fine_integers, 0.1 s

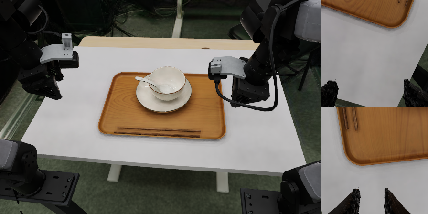R 216 -186 127, 6 24 -97, 99 -10 4, 27. L 205 268 158, 7 -19 -98, -94 -34 0, 70. Camera -167 -67 560, 62 12 -78, 11 -99 -6
21648,-18602,12650,-22082,-20121,-3145,2673,20489,26753,15803,24603,-17338,2533,6988

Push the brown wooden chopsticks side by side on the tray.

20874,-21301,13716,-21476,-20220,-2791,4895,20460,26748,15798,24596,-17334,2507,6958
